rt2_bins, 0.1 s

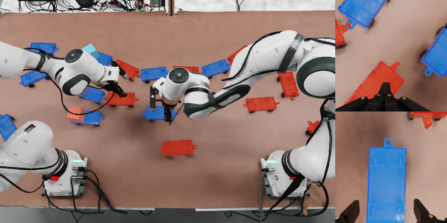R 266 42 67, -1 18 -98, 100 4 0, 89. L 346 253 95, -2 -34 -94, -77 -60 23, 0. Camera -93 17 1041, 34 1 -94, 0 -100 -1

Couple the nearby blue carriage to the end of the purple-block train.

0 128 128 128 128 128 128 0 128 128 128 128 128 128 254
